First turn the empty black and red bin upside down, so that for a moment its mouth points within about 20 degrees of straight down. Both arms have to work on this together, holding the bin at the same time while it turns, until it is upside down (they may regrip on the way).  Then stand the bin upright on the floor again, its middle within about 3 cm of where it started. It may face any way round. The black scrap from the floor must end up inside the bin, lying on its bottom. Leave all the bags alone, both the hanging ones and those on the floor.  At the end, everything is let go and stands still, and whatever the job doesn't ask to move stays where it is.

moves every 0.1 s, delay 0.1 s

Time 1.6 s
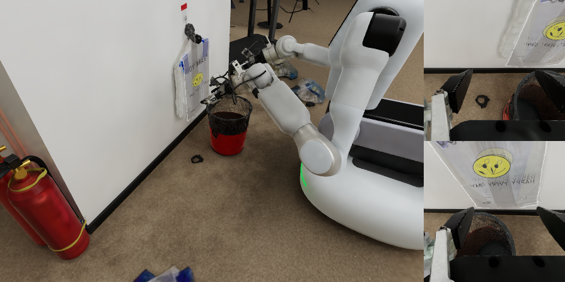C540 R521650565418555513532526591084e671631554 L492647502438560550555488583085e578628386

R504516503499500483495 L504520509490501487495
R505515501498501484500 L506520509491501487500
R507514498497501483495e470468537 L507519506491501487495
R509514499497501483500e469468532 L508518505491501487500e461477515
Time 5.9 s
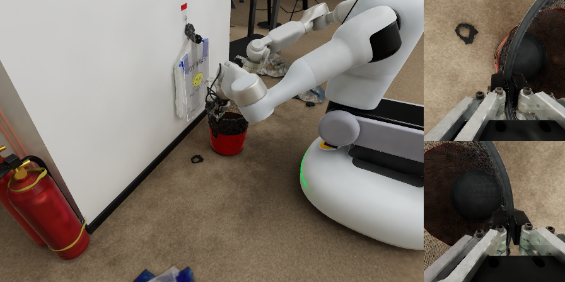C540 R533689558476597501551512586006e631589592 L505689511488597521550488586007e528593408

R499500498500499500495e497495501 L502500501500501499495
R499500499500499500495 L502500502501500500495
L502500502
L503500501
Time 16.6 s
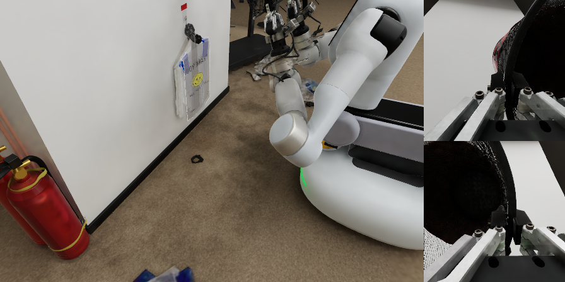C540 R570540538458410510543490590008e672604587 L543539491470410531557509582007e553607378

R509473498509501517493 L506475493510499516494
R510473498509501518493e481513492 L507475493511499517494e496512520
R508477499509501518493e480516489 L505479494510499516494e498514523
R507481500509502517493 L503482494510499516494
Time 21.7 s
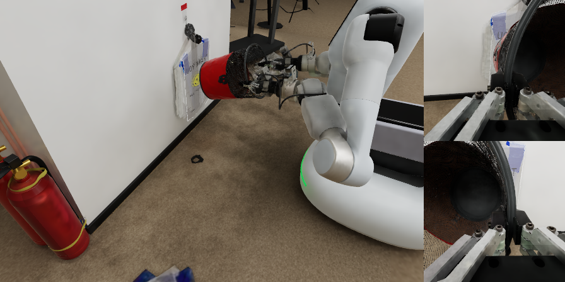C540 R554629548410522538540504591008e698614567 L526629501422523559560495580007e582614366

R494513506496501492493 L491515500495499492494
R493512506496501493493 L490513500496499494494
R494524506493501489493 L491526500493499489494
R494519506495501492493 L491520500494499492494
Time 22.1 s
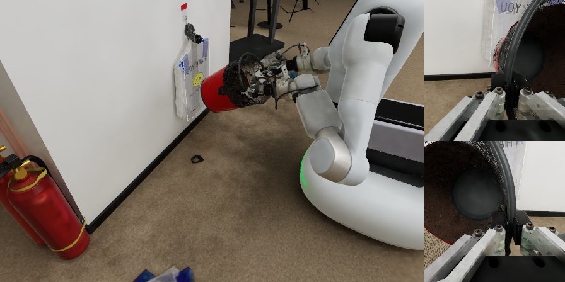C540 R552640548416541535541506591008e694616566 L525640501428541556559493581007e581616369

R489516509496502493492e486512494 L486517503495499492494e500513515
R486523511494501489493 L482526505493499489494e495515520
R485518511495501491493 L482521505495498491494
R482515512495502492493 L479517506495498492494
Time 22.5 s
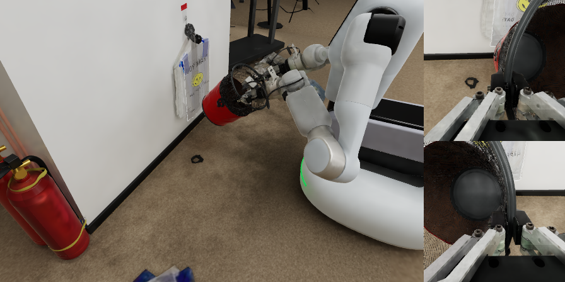C540 R549652549424557531542508590008e688621565 L522652503436557551557491581007e579621375

R480521513493502489492e464505511 L477523506493499489495e475506524
R480516513494501492493e465498518 L478518506494499491495e470499519
R479514514496500491493 L477517507494499491495
R481522513494500487493 L479525507492500487495
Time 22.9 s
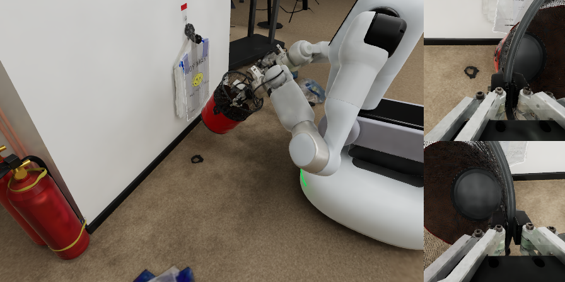C540 R544661552434571524544510589008e676623568 L515661506446571545555490583006e571623383

R483512512495501492492e468494514 L481516504494499492495e473495518
R483510512495502492492e466489520 L482514504494499492495e468490517
R485518511494500486492 L485522504491500487495
R483520513492500484492 L482524505490499485495
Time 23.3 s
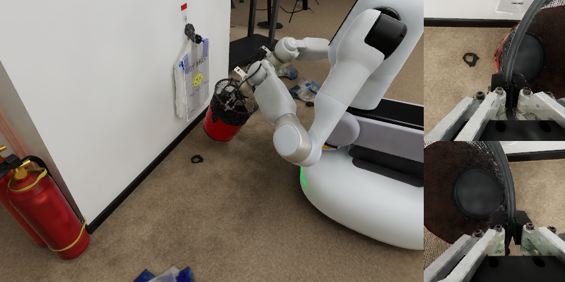C540 R539671554448584516546511588008e663621572 L511671508460584537554489584006e560622392

R481516513491502485492e449470528 L481520505490499484495e452474527
R485515512494501487492 L484519504492500487495e454470521
R489514511497500491492 L489518502494500491495
R494515507497500492492e476479514 L495519499494499492495
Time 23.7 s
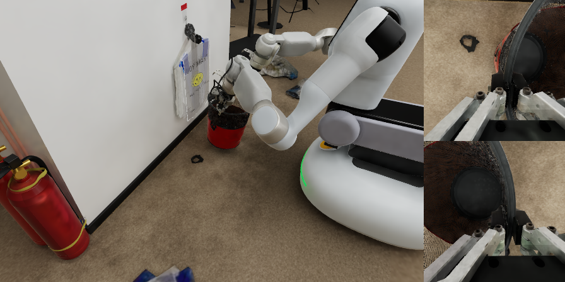C540 R535679556468594505549512586008e646613579 L506680510479594526551488585006e546615403

R496512506498500494492e480480513 L496515498495500494495e482484510
R495507507 L495510500498500498495e485484504
R497506506 L497508499
R499507504e496487509 L499509497
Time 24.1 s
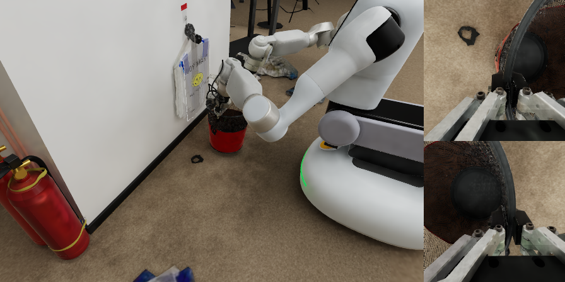C540 R534685556474597501549512586008e640608583 L506685510486597521550489586006e539610406

R499507503e494483511 L498508497e490488498
R500505506 L500508499e487484499
R499505505 L498507498
R499504504e494486508 L498506498
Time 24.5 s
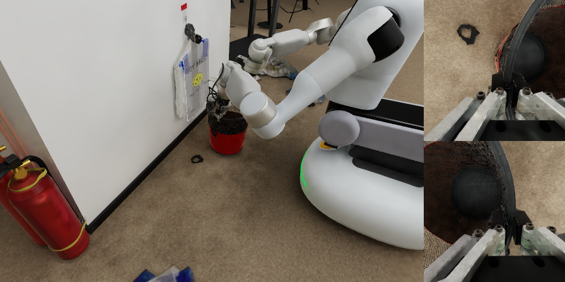C540 R534688556474597501549512586008e638604585 L506688510486597521550489586005e537606406

R499502504e494486508 L498504498e493491500
R499499506 Le493491500
R499499505 L499501498
R499499504 L499501498
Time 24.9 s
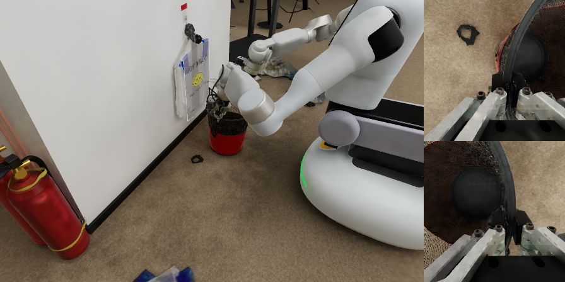C540 R534689556474597502549512586008e637601587 L506689510485597521550489586005e535604406

R499500504 L499501498
R499500504 L499501498
R499499504 L499501498
R499499504 L499501498
R499500504500501500516 L499501498499500500520
R499500504500501500516 L499501498499500500520
R500499503500500500531e495486507 L499500499500500500533e491486500
R500499498500499500523e492483509 L502499502501500499523e488483500
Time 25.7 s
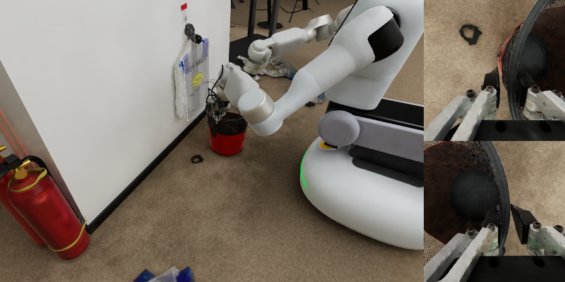C540 R534689558474597502550512586023e637600588 L505690509485597520550490586024e535603406

R501493500501499500522 L500487498500500500521
R502489497499500500512 L503476497500500500512
R506477498499500500506 L492459497501501500507
R508467500e503471516 L484449497e483463492
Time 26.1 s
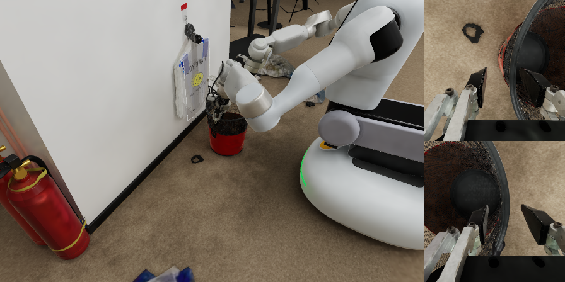C540 R535686558475597502550511586048e637596590 L505684507486597519550490586049e532598404

R506466501501500502500e504469517 L470465500502501502500e483465496
R506470507503500503500 L464488501501503504500
R509475505503500503500 L465503498500503503500
R506486501 L478502499
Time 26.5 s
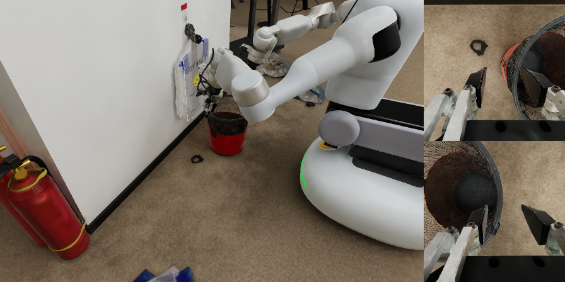C540 R537673559472596505550510586048e639588595 L494673507484596522554490584050e527589403

R504490502502500502500e503483508 L481509500501502502510e492482503
R505489507503501503500e506481509 L478519502502505504510e491481504
R506486509504500505500 L470525496501505506507
R504492506503500503500 L480517496501502503500
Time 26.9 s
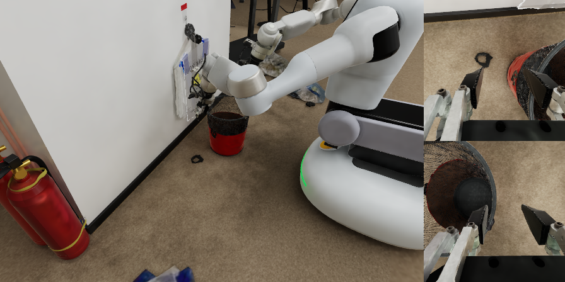C540 R539667562468594509550508586048e642583597 L484678508480595525559492580058e526585404

R505496506503500503500 L488521496501502503515
R504496510505501505500 L487529497502505505515e495490504
R506496512505501505500 L488537493502506504510e495490505
R507500506502500502500e507489505 L488523492500504504500
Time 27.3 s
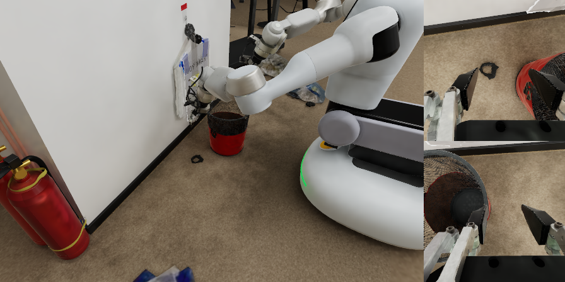C540 R539663567461591516550506586048e646582599 L478688507476593529565493576072e525585405

R506501508502500502500e507489505 L491522493501503504512
R504500514504500504500 L496530496502505504512
R505500516505501505500 L499540489501506504509e500503505
R507503509503501502500 L498527492501504503500e498498505
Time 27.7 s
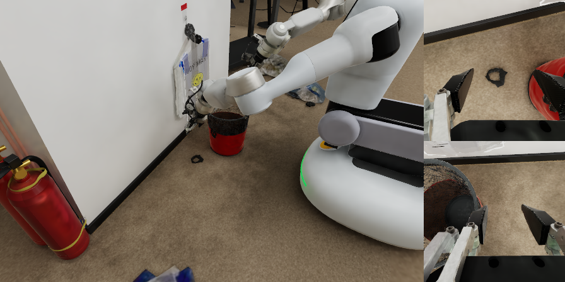C540 R540662572456587522550503587048e650579600 L475698506472590533570496571083e526587406

R507505508501500502500 L499525492500503503505
R505504514502500503500 L498528495502503504500
R508505519503501503500 L504538491501504503500
R506505510 L502527490500503501500
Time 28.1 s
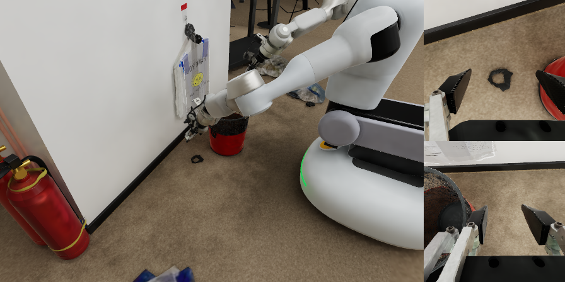C540 R541662578452584526550501586048e654579601 L475710504469588536574499567088e526590409

R507506510501500501500 L500525494501502501500
R506505513502500502500 L498527497501502502500
R508506515 L503533494500502501500
R507506511500500501500 L500526495
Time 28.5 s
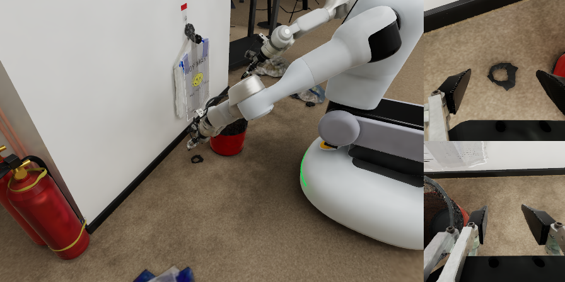C540 R542662584450581530551500586048e658578601 L477722503468587537576500565088e529596412

R506504510 L496519496
R506505508 L495514498e505510507
R505505507 L495511499e505509506
R504504505 L496509500
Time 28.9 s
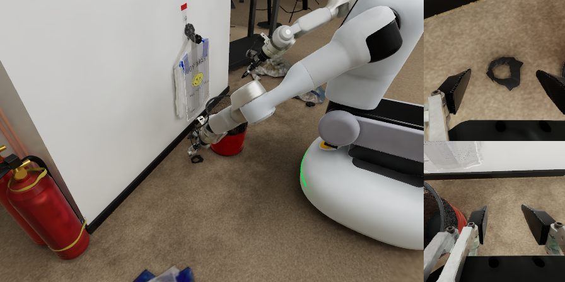C540 R543662588449581530551500586048e661576601 L477730502468587537577500564088e531601416

R504504504500500500500 L496506502
R504504503 L495504502
R504504502 L494503501
R504504503 L495504501
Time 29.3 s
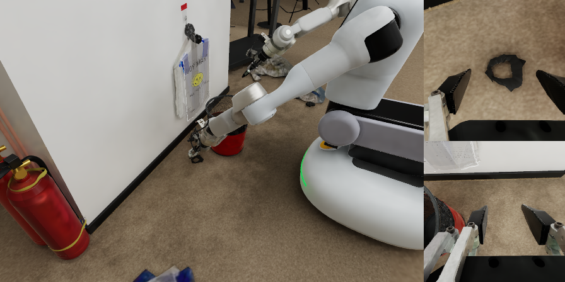C540 R544663590449580531551499586048e662576602 L477734502468587537576500565088e533604418

R503504503 L495504501
R503504502 L496501501
R503504499 L495498500
R502503499 L495497501
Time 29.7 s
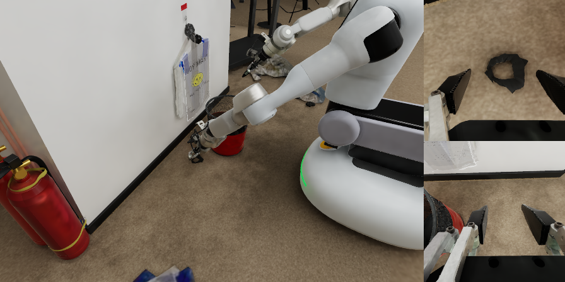C540 R544663591449580531551499586048e663576602 L477736503468587537576500565088e533605420

R502504498 L496496501
R501502499 L497496501
L497496502
L496496501
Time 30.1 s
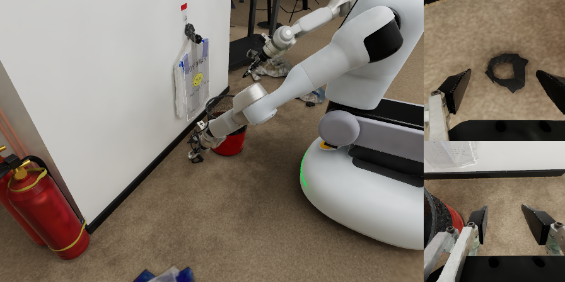C540 R545664590449580530550500586048e663575602 L477736503468587537576500564088e533605420

L497497501
hold
hold
hold
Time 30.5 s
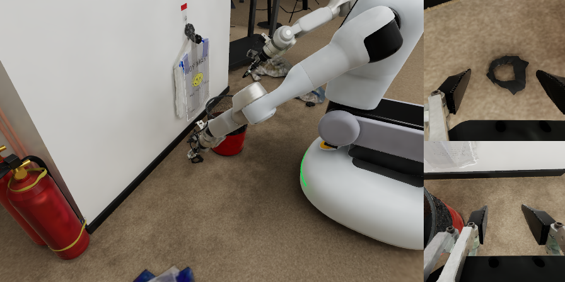C540 R545664590449581530551500586048e663575602 L476735503468587538577500564088e533604420

L500503500
L501506500
L501506499
L502508498
L502509499
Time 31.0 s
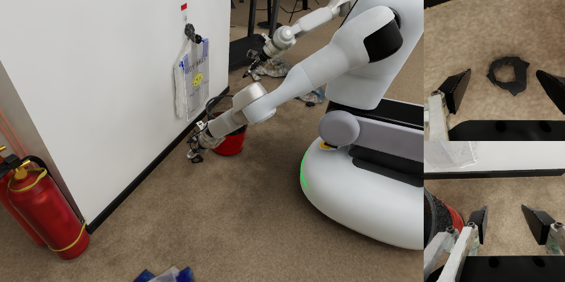C540 R545664590449581530551500586048e663575602 L475736503468587538577500564088e533605421

L502507499
L502507498
L501508498
L502508498
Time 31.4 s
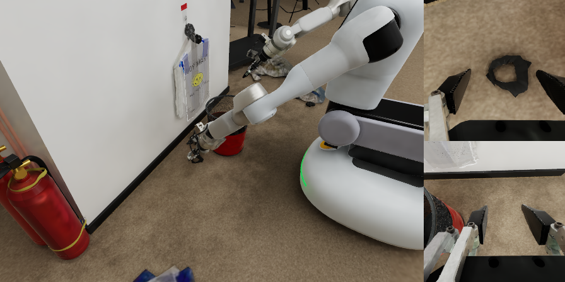C540 R545664590449581530551500586048e663575602 L476738503468587538576500564088e534606422

L502508499
L502508499
L502507499
L502508498
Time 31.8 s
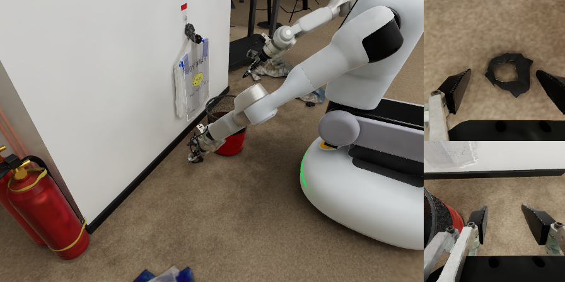C540 R545664590449581530551500586048e663575602 L476741503468587538576500564088e535608424

L501509499
L502507498
L501505498
L500504498
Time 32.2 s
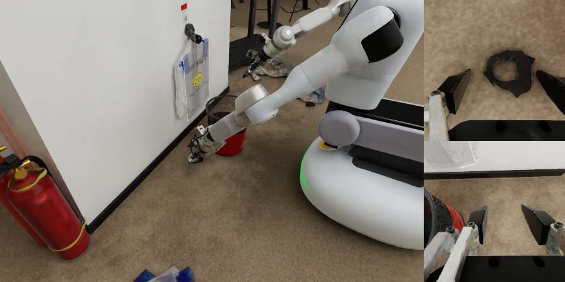C540 R545664590449581530551500586048e663575602 L476743503468587538576500564088e536609425

L501505499
L502505499
L502505499
L502505499
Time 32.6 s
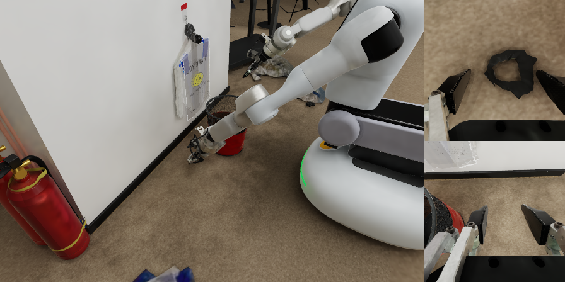C540 R545664590449581530551500586048e663575602 L476744503468587538576500564088e537610426

L502505499
L502505499
L503506498
L500500500
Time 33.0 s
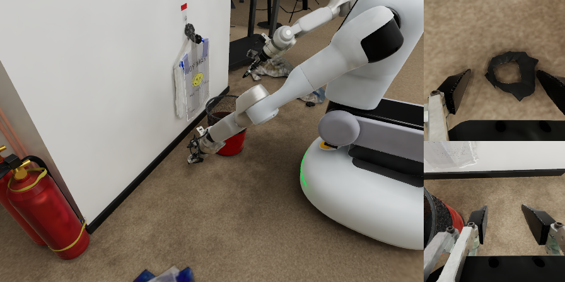C540 R545664590449581530551500586048e663575602 L475744503468586539576500565089e537610427

L500500500500500500500
hold
hold
L501500499
L501498499
